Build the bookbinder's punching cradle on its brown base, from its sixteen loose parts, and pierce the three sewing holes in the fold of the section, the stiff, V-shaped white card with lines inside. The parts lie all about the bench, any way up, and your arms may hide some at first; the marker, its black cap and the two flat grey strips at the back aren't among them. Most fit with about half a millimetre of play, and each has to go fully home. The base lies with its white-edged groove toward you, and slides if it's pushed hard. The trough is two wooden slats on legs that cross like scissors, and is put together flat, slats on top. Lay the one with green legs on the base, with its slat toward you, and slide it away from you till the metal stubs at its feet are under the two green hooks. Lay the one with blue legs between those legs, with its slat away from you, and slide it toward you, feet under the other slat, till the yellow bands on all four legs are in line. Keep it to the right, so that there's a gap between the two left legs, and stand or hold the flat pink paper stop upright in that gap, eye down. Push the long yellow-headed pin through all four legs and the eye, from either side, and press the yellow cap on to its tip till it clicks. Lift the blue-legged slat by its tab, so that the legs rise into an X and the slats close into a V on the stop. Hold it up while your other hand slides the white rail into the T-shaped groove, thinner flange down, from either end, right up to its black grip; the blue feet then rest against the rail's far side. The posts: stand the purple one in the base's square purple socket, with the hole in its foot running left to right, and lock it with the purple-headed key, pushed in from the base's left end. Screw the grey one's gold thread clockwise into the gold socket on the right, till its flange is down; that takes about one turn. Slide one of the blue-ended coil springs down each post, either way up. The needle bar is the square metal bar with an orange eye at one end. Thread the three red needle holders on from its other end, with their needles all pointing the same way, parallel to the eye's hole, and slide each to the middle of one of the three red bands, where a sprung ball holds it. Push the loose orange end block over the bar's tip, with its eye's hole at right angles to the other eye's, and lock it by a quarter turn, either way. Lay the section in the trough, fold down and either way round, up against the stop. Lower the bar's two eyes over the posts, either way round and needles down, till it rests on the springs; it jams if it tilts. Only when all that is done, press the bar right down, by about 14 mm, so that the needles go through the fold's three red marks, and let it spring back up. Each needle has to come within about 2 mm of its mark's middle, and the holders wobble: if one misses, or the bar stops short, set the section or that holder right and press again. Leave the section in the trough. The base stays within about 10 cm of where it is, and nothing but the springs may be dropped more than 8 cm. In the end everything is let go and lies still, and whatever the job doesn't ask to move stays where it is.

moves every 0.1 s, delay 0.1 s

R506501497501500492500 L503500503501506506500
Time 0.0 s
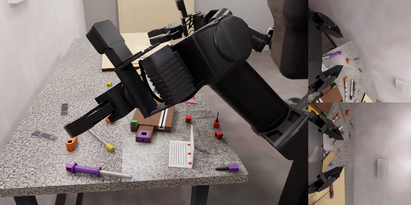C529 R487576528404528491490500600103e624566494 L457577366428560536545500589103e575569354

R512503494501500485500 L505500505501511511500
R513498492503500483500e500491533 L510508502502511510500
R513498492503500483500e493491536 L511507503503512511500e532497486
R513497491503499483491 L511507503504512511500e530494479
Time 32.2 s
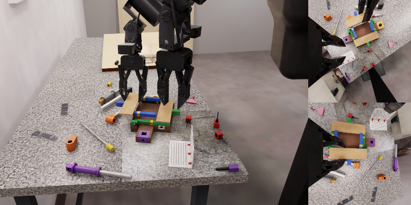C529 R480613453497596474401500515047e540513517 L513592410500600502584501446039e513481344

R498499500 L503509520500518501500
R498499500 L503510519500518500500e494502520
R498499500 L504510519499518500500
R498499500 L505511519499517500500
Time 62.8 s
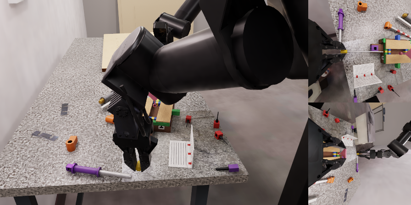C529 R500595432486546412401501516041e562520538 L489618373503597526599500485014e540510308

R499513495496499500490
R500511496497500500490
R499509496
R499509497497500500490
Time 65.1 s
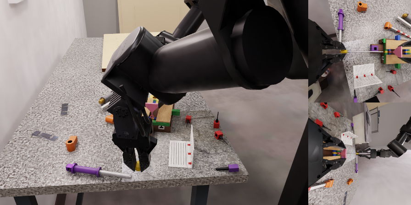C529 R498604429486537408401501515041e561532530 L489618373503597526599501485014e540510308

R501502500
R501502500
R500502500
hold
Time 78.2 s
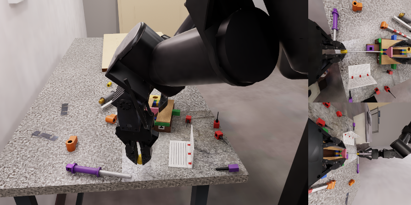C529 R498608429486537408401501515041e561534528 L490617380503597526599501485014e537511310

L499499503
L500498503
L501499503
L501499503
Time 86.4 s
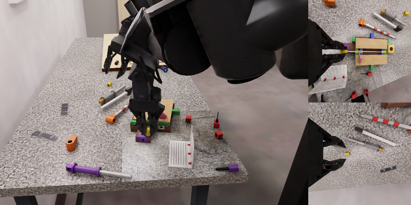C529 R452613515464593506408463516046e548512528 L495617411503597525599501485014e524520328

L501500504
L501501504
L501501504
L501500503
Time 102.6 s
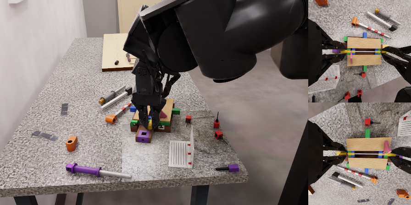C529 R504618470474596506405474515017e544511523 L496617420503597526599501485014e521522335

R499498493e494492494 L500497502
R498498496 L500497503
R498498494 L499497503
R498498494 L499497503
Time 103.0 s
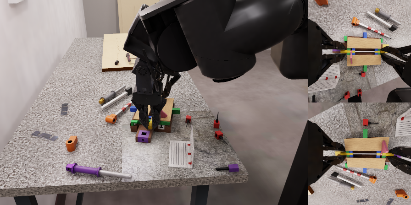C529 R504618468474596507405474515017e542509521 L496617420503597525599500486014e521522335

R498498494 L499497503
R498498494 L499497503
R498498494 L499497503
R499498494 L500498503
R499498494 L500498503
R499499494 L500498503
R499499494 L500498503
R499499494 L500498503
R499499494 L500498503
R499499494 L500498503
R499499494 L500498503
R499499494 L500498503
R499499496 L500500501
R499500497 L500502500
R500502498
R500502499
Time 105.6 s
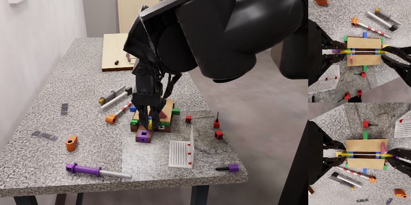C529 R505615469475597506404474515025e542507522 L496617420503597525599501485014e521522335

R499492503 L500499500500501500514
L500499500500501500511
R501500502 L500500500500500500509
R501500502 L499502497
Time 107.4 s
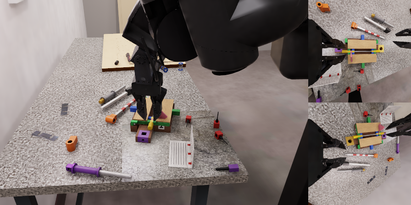C529 R489608489469588463410485540034e570502547 L496609420503596527599501484024e520518332

R489508524492505500500e508514502 L499503495
R492509518493504499500 L499502497
R490506512491503500500 L500501498
R491508516492504500500
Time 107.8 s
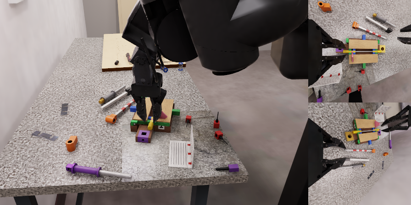C529 R483609496467581452412491546039e572507547 L496610419503596526599501485024e521518332

R494507512494503499500
R495508507494502499500
R495507503494502500500
R498508504495502499500
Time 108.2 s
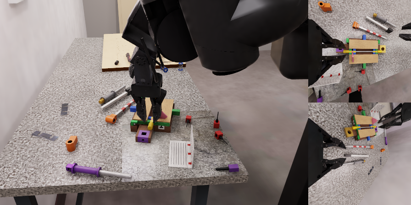C529 R479611499464576445414495550039e571511546 L496610418503597526599501485024e521518332

R498507504495501499500
R497506503495501500500
R497507503496502499500
R499506502497502499500
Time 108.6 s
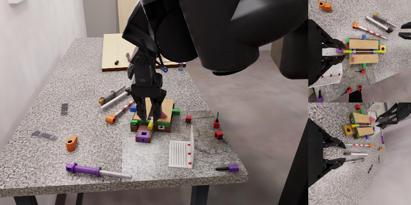C529 R477612500463572441415499552039e569514544 L496610418503597526599501485024e521518332

R501504501
R503503501
R503502500
R502502500
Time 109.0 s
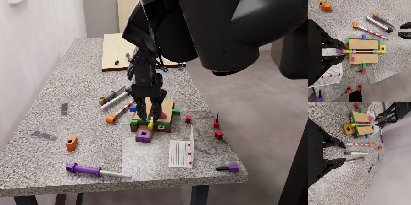C529 R477613501462571440415500553039e569516543 L496610418503597526599501485024e521518332

R502502500
R502502500
R502501500
R502501500
R502501500
R502501500
R502501500
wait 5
R497507495500499500487
R494513491500499500487
R494514489500500500490
R494510491
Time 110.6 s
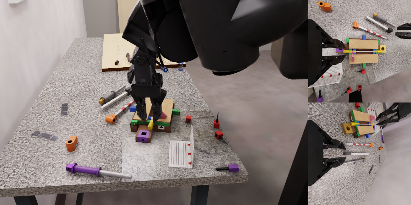C529 R476617499463571440415501553029e567518542 L496610418503597526599501485024e521518332

R495507493
R496504495
R496504497
R495504497
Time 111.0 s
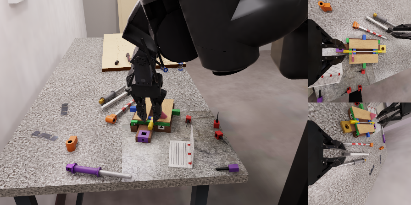C529 R475620496463571440415501553027e565520540 L496610418503597526599501485024e521518332

R495504495
R495504494
R495504495
R497502497
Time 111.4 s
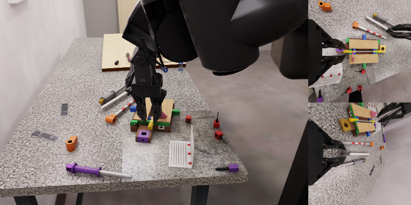C529 R474622495463571440415501553027e564522538 L496610418503597526599501485024e521518332

R498500499
R498499500500500500473
R498499500500500500473
R498499500500500501482
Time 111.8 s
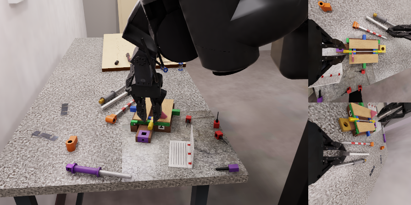C529 R474622494463571440415501553016e563522538 L496610418503597526599501485024e521518332

R497499500500500501487
R498499500500500500487
R498499500500500500487
R498499499
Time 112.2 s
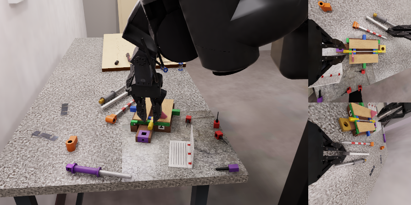C529 R473622494463571440415501553014e563522537 L496610418503597526599501485024e521518332

R498499499
R498499499
R498499499
R498499499
R498499500
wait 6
R500489500 L498485503499505502500
R500478500 L496471506498510503500
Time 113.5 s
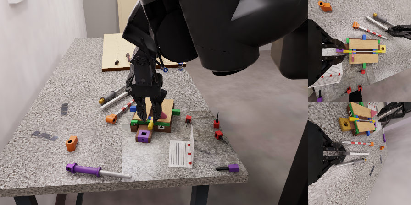C529 R473622494463571440415501553014e564521538 L496609418504597525599500484024e520518332

R503470509 L491472510498512505500
R508469517 L491482510498513505500
R512471523 L495489509497513504500
R507483514 L495492506498507503500
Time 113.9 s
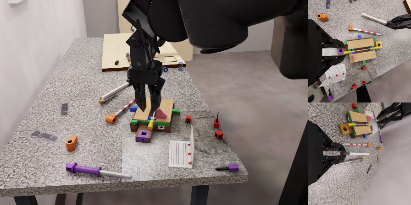C529 R475611498463570439415501553014e568515543 L495601421503598521594504467024e517511335

R510485514 L495493507499507504500
R518483518500498500490 L495494507498510504500
R520479527 L496493509498512504500
R511486516 L495494507499508503500
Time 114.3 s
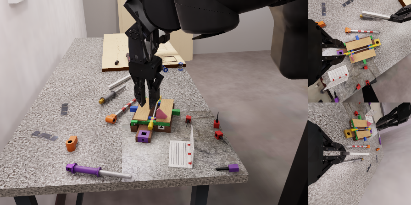C529 R481604505464570439415501552014e575510548 L494599423501598518589507455024e515508338

R514488514500497500490 L495495506498508503500
R522487517500494500490 L495496507497510503500
R524485526501495500490 L495495510497512504500e495495511
R515491516500497500490 L495496506499507503500e498499506
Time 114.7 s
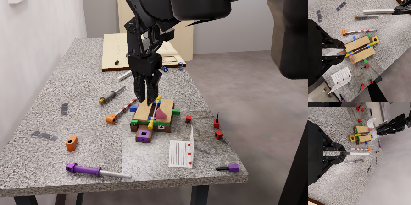C529 R488598512467571437412501547014e581507551 L492598426499599515582509443024e513505341

R518494512500495500490e514502504 L497498506499507502505
R529495513500492500490e517502504 L496498507498510503505
R533496519500492500490 L494496510497512505500
R521500512501495500490 L496497506498507503500
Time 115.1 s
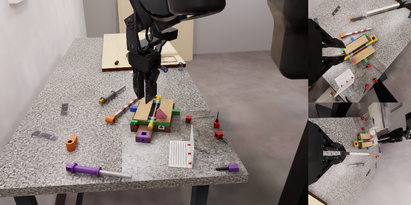C529 R497594517473570434408501538014e587506552 L491597429497599513573511433028e512503344

R521508504501494500490 L496498506498508503500
R531513498500490500490 L494499507498511504500
R537518499500489498490 L494498510497512504500
R531523494500491498490 L494499509497511504500
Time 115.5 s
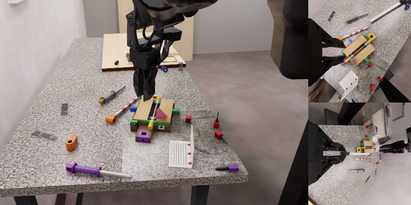C529 R507597518481570432404500527014e589507553 L490597431494599510563512423028e510501348

R524528487500492499490 L494499510498512504500
R523531483500492499490 L495500508497512504500
R515520490500496499490 L495499505498507503500
R510522491 L496500506498507503500
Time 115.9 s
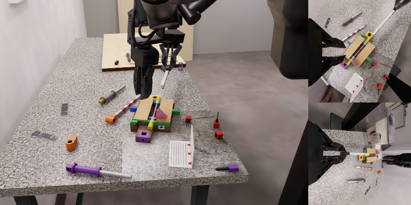C529 R516606514489570430401500516014e588511552 L489597435491599508549511414028e509499352

R508528487500499500490 L495501507498510503505
R513536483500497499490 L495501509497512504500e498501511
R509523490e497515495 L495500506498507503500
R506510497e503508498 L497503509498510503500
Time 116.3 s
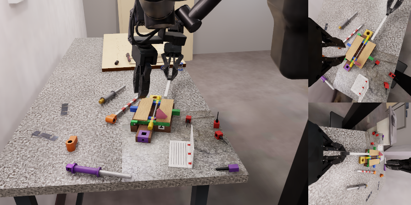C529 R518616509490570430401500514014e585515550 L487597437487599506537510408032e508498356

R501502500 L495505511497516505500
R503502501 L493507513496518506500
R503501501 L491508513495518506500
R503501501 L491510513495518506500
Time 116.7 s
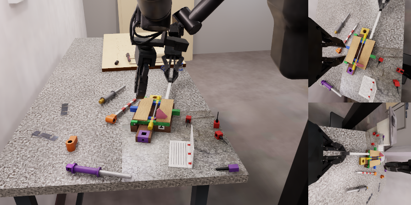C529 R518617508490570429401500514014e585517550 L486600441482598505515508401033e508498361

R502501501 L491511512496517506500
R502501501 L494507507498510503500e500507510
R502501501 L496507505498505502500e500510505
R502501500 L497509504499504501500
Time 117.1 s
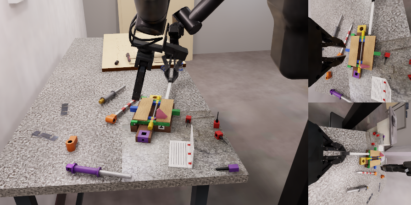C529 R518617509490570430401500515014e585517550 L483604445476597504495503400033e507498368

R502501500 L499510504499505501500
R502501500 L497508503499504501500
R502501500 L498507503499503501500
L497506503499503501500
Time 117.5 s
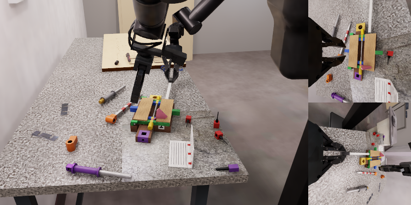C529 R518617509490570430401500514014e585517550 L482607446475597504489502401033e507501370

L498507503499503501500e501510501
L498506502500503501500e501512499
L501504502
hold
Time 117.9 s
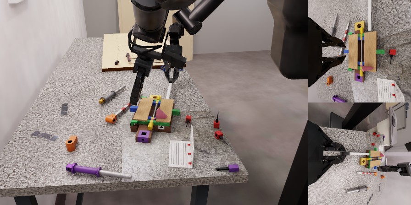C529 R519617509490570430401500514014e585517550 L481610447474596505485501401033e508504371

hold
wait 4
L499506500500500500492
L498510501500500500492
L499512500499500500494
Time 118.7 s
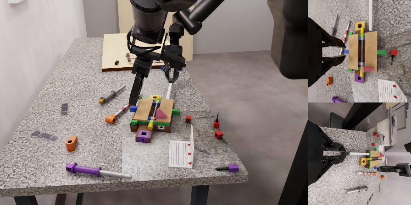C529 R519617509490570430401500514014e586517550 L480611447474596505485501401030e508505371

L500507500
L500506500e502510499
L499507500e502512498
L500509499
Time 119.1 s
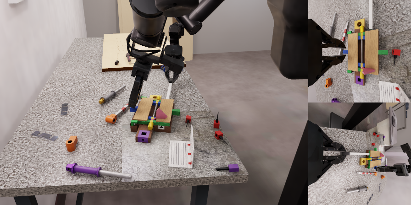C529 R519617509490570430401500514014e586517550 L480613448474596505485501401026e508507372

L499508499
L498507500
L500505500
L501503499e501505499
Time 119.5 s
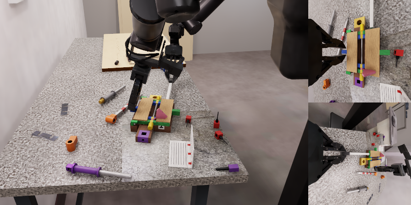C529 R519617509490570430401500514014e586517550 L479616448474596505485501401026e509510372

L501501500500500500474
L501500500500500499474
L500500500500500500483
L500500500500500500485
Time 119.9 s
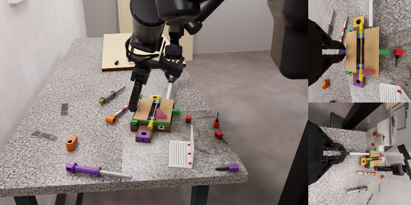C529 R519617509490570430401500514014e586517550 L479617447474597504485500401016e509511372

L500500500500500500485
L500500500500500500485
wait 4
L500496500500500503490
L499492500501500506490
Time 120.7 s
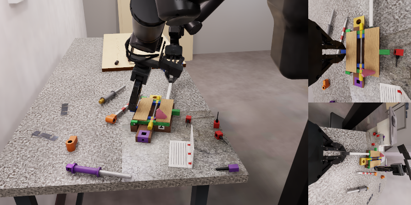C529 R519617509490570430401500514014e586517550 L479616447473596504485500401016e509511372

L500490500501500508490
L499490500501500508490
L499490500501500507490
L499490500501500507490e501505491
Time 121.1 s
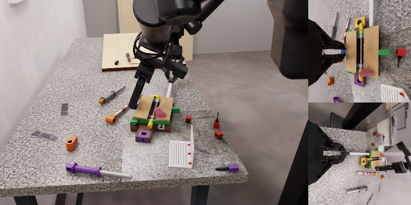C529 R519617509490570430401500514014e586517550 L479613447464593505485500401016e509510369

L500490500501500508490e501507491
L500491500502499507490
L500491500502500507490
L500491500501500507490
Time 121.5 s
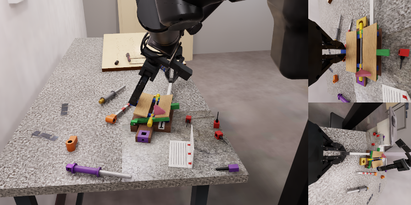C529 R519617509490570430401500514014e586517550 L479609447454589507485500401016e509512367

L500491500501500507490
L500491500501500507490
L500491500501500507490
L500491500502500507490
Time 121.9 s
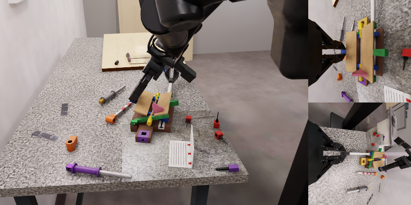C529 R519617509490570430401500514014e586517550 L480606447445583508485500401016e509513366

L500491500502500507490e502507496
L501491500501500507490e502508497
L501492500501499507490
L501493500501500507490
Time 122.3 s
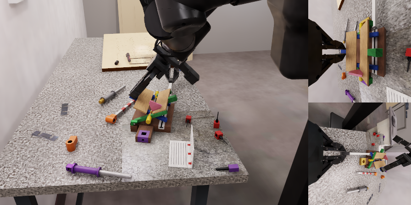C529 R519617509490570430401500514014e586517550 L480602447437577510485500401016e510514365

L501493500501500507490
L501492500502500507490
L501490500502500510490
L502487499502500513490
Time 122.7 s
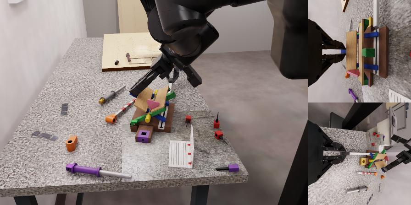C529 R519617509490570430401500514014e586517550 L480599447429569511485500401016e510516366

L503487499502500514490
L504488500502500513490e505515504
L505491500502500513490e506518503
L505492499502500513490
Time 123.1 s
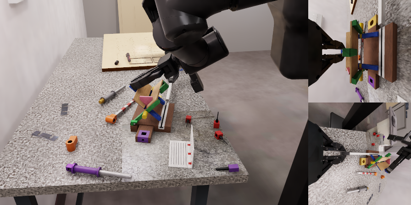C529 R519617509490570430401500514014e586517550 L480592447416552513485500401016e511520369

L504497500501500507490
hold
hold
hold
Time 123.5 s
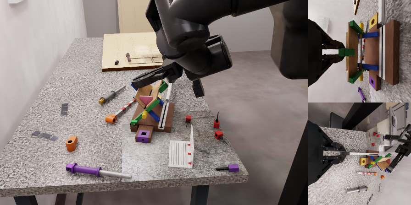C529 R519617509490570430401500514014e586517550 L482591447412545514485500401016e512523370

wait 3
R499500499
R498500497500501499490
R498500497
R498499498
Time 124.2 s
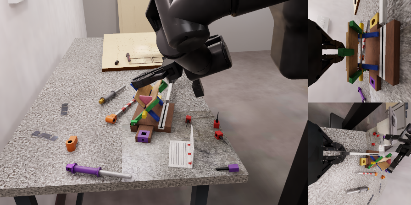C529 R519618508491571430401501515014e586517550 L482591447412545514485500401016e512523370

R498498499
R498498498
R498498497
R498498497
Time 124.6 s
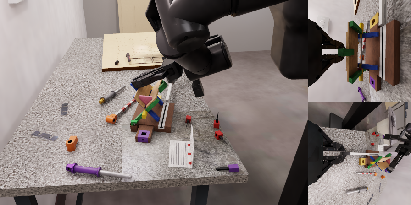C529 R519618507490570430401501515014e586517550 L482591447412545514485500401016e512523370

R498498498
R498498499
R498499499
R498500499
R499500499
hold
R500500499
R501499499
R501499499
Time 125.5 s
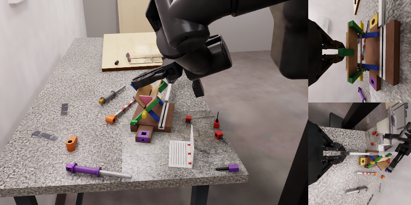C529 R518618507490571430401501515014e586517550 L482591447412545514485500401016e512523370

R501498499
R500498499
R499498499
R498498499
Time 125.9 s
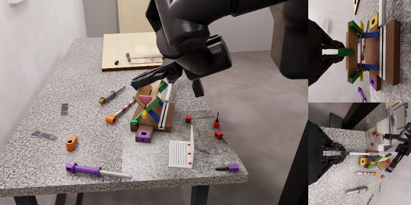C529 R519617507490571430401501515014e586516550 L482591447412545514485500401016e512523370

R497499499
R497500499
R498501499
hold
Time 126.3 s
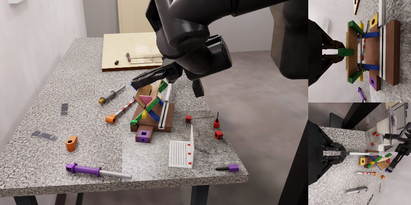C529 R518617507490571430401501515014e586516550 L482591447412545514485500401016e512523370

R500501499
R501501499
R502500499
R502499499
R502498499
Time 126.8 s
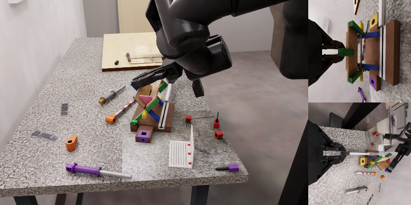C529 R518617507490571430401501515014e586516550 L482591447412545514485500401016e512523370

R501498499
R499498499
R499499499
R499501499
